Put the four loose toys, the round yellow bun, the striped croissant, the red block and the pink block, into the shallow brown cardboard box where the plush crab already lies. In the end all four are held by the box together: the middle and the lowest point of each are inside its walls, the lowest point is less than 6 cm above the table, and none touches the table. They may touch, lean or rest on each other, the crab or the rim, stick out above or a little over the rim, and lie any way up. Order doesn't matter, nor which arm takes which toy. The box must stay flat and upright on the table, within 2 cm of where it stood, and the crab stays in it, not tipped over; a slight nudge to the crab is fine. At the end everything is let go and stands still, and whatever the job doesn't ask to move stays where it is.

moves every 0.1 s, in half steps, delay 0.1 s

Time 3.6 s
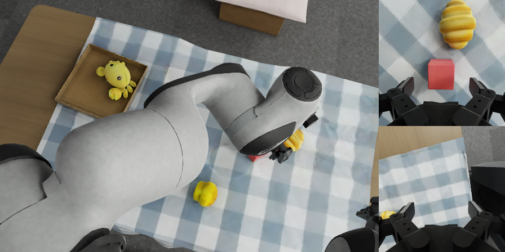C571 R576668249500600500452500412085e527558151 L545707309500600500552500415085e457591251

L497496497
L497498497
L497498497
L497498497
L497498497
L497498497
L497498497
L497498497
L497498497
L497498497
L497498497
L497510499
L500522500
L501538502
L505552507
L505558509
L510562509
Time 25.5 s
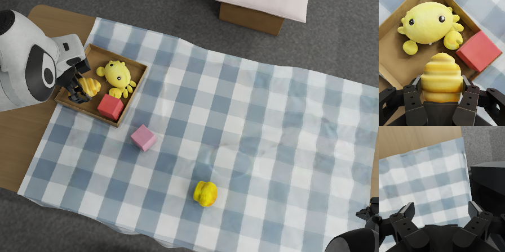C571 R576668249500600500452500412085e527558151 L425710351517598508537501407056e409577256

L506546504
L506546504
L506542504
L506532504
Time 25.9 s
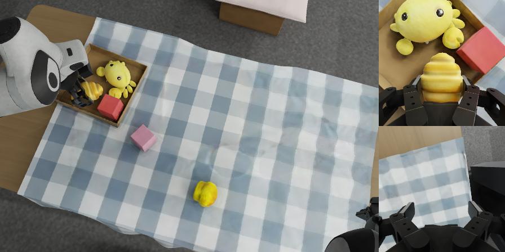C571 R576668249500600500452500412085e527558151 L425716351518598507537500407056e408580259

L505522507
L505510507
L505504507
L504500505
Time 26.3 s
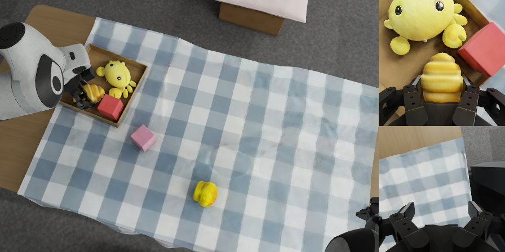C571 R576668249500600500452500412085e527558151 L425720351518598507537500407056e408582261

L503500503
L505500502
L505500502
L503500503
hold
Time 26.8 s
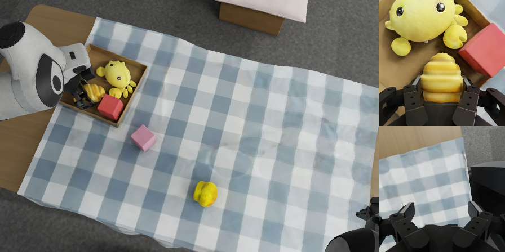C571 R576668249500600500452500412085e527558151 L426720352518598507536500407056e408582261

hold
hold
hold
L500500500500500500521
L500500500500500500521
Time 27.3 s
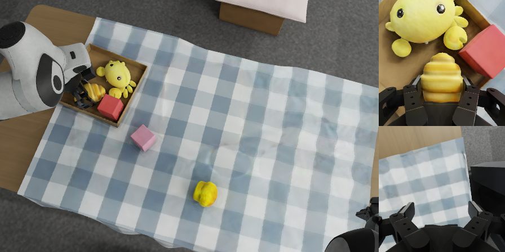C571 R576668249500600500452500412085e527558151 L426720352518598507536500407056e408582261

L499498498500500500521
L499498498500500500515
L499484496
L499470492
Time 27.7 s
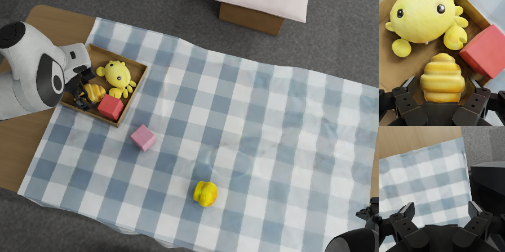C571 R576668249500600500452500412085e527558151 L426720352518598507536500407076e408582261

L500440489
L501412485500498500500
L518406468496494501500
L533410451495488504500
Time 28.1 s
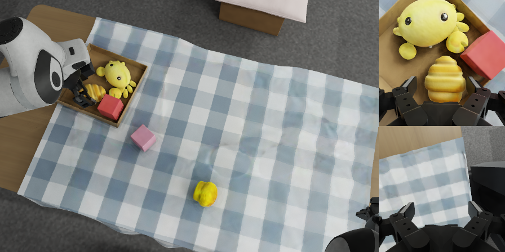C571 R576668249500600500452500412085e527558151 L427715354519598509536501407076e409580259

L562436423493478509509
L587460398490470514509
L607480371487464518508
L614486360487460522500
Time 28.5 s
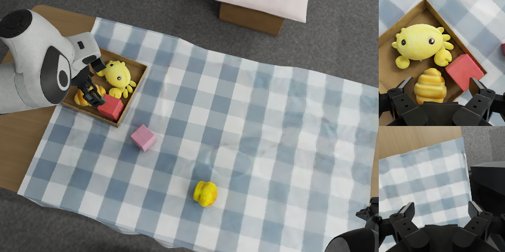C571 R576668249500600500452500412085e527558151 L438707348517598508545499411085e414574252

L607486361488458524500
L599484366490460523500
L576482385493464520500
L554482400493468520500
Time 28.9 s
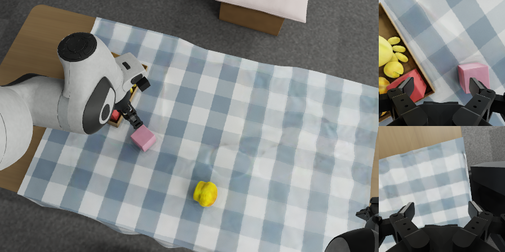C571 R576668249500600500452500412085e527558151 L460707330508600503562497422085e425570245

L523482425494476517500
L502482444495482515500
L482484464498488511500
L471484475500492511500
